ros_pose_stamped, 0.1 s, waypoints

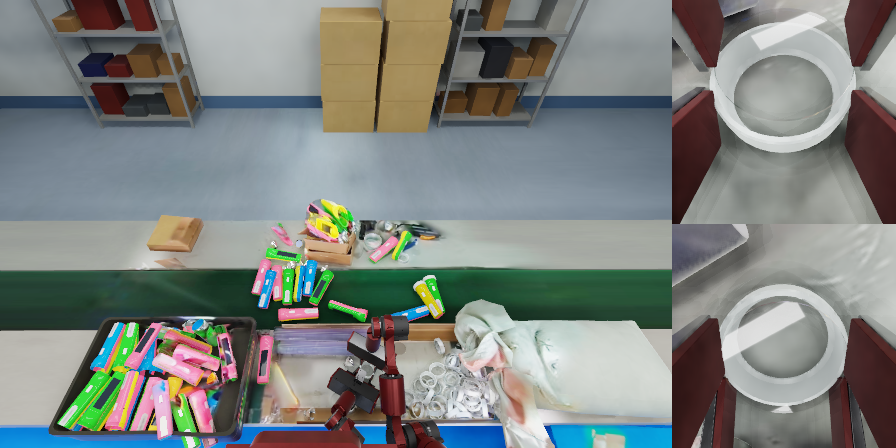R 431 -164 35, 0 0 -100, -50 -86 0, 47. L 402 -147 18, 65 -38 -66, -50 -86 -1, 49. Camera -55 -43 1267, 69 -1 -72, -1 -100 0
right_pose: {position: {x: 0.4312, y: -0.1643, z: 0.0354}, orientation: {x: 0.965, y: -0.262, z: 0.002, w: 0.000}}
right_gripper: {position: 0.0468}
left_pose: {position: {x: 0.4024, y: -0.1467, z: 0.0177}, orientation: {x: 0.878, y: -0.239, z: 0.401, w: 0.104}}
left_gripper: {position: 0.0492}

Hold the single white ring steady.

right_pose: {position: {x: 0.4310, y: -0.1647, z: 0.0342}, orientation: {x: 0.965, y: -0.261, z: 0.000, w: -0.001}}
right_gripper: {position: 0.0416}
left_pose: {position: {x: 0.4026, y: -0.1464, z: 0.0177}, orientation: {x: 0.877, y: -0.237, z: 0.403, w: 0.107}}
left_gripper: {position: 0.0471}
